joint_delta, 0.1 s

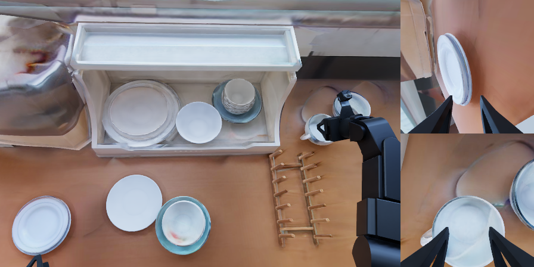R joints -43 21 -4 -44 -12 27 61, 612 -392 74, 47 7 -88, 16 -99 0, 52. L joints -34 -65 -23 104 -23 19 -33, 264 443 44, 82 20 -54, -53 -14 -84, 35. Camera 306 69 782, 38 -7 -92, -5 -100 5

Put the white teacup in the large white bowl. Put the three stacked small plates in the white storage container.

R490501511551512504465502 L551525491460497473520501
